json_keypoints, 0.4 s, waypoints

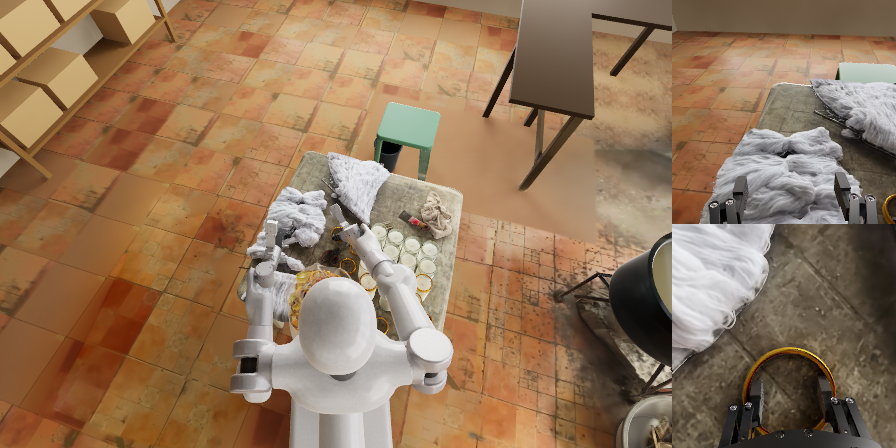R 632 -11 16, 49 24 -84, 50 -87 4, 44. L 567 216 242, 96 -15 -24, -15 -99 2, 71. Camera -113 5 1454, 49 0 -87, -2 -100 -1
{"right": {"points": [573.0, -39.7, 117.0, 615.4, 17.2, 15.0, 647.6, -38.6, 17.6]}, "left": {"points": [451.7, 234.0, 271.3, 559.7, 171.0, 242.8, 573.6, 260.5, 241.3]}}

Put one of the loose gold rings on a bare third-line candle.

{"right": {"points": [571.0, -41.0, 131.8, 610.8, 19.9, 29.3, 647.9, -44.6, 32.5]}}
